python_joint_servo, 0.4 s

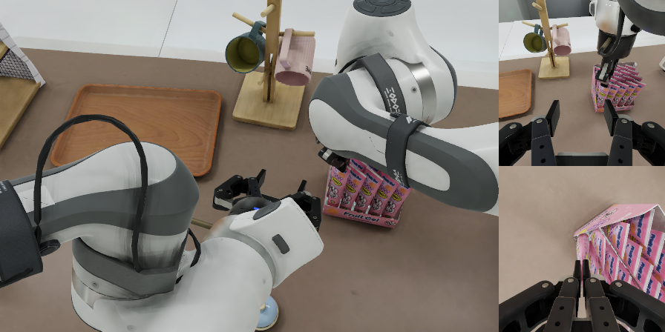R joints 66 8 -36 -108 3 115 -18, 497 -105 171, -1 -1 -100, 75 -66 0, 5. L joints -42 -29 -22 -142 65 147 -96, 353 1 309, 85 -20 -49, -22 -98 2, 58. Camera 2 2 851, 57 7 -82, 12 -99 -1
right.servo_j([1.149, 0.146, -0.627, -1.891, 0.059, 2.005, -0.321])
right.gripper.move(0.005)
left.servo_j([-0.729, -0.501, -0.390, -2.487, 1.140, 2.566, -1.671])
left.gripper.move(0.058)

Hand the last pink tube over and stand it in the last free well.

right.servo_j([1.146, 0.161, -0.626, -1.893, 0.066, 2.019, -0.325])
right.gripper.move(0.000)
